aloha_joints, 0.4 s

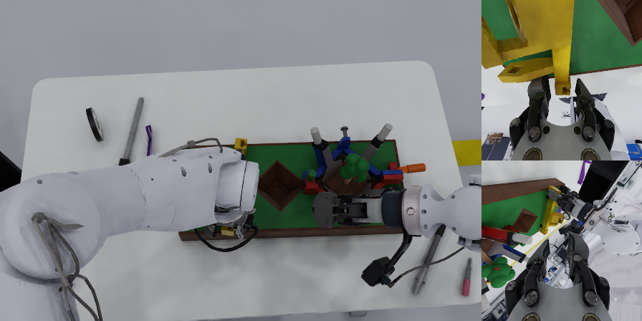R joints 26 -37 -58 -116 -124 14 -11, 379 -87 222, 21 82 -53, -25 57 78, 30. L joints -15 -81 51 -87 -63 33 -34, 399 80 83, 0 -1 -100, -20 -98 1, 45. Camera 139 72 1019, 39 -2 -92, -6 -100 0
[-0.268, -1.419, 0.885, -1.525, -1.103, 0.570, -0.596, 0.41, 0.453, -0.638, -1.006, -2.018, -2.159, 0.251, -0.187, 0.27]

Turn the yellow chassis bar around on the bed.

[-0.267, -1.419, 0.886, -1.526, -1.103, 0.570, -0.592, 0.00, 0.453, -0.638, -1.006, -2.018, -2.159, 0.251, -0.187, 0.28]
